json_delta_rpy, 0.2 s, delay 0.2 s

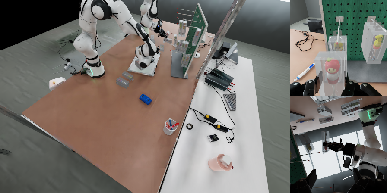R 430 -82 251, -16 99 2, -97 -16 20, 76. L 439 250 215, 83 32 -45, 34 -94 -3, 46. Camera 851 -1152 876, -24 55 -80, 88 47 6

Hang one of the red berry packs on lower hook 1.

{"left": {"position": {"x": 0.5, "y": -0.4, "z": -0.5}, "grip": 0.06}}
